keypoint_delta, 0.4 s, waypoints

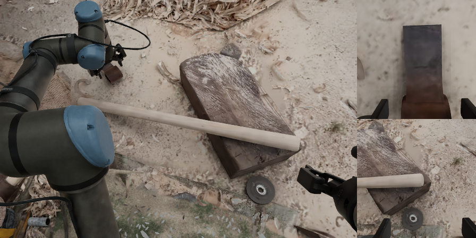R 300 571 116, 12 86 50, 97 1 -24, 87. L -264 956 600, 0 100 0, 80 0 60, 88. Camera 1001, 0 92 38, 100 0 0

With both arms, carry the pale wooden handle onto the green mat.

L500461499499499501499499501
